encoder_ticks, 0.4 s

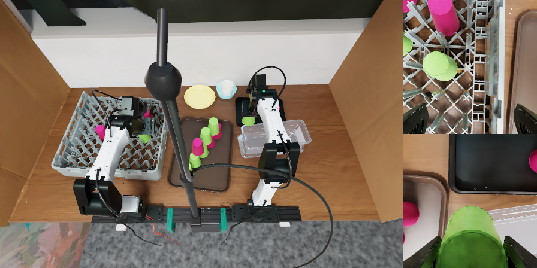R joints 2 99 92 -59 1 4, 408 -249 207, 40 -2 -92, -5 -100 -1, 47. L joints -5 77 69 -52 1 -4, 333 223 213, 50 -5 -86, -2 -100 5, 67. Camera -180 -34 1010, 51 1 -86, 0 -100 -2
2072,3170,3089,1374,2059,2092,47,1986,2922,2835,1456,2064,2003,67

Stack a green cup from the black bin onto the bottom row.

2332,2902,2848,1359,2191,2403,36,2232,3050,2899,1507,2030,1945,67
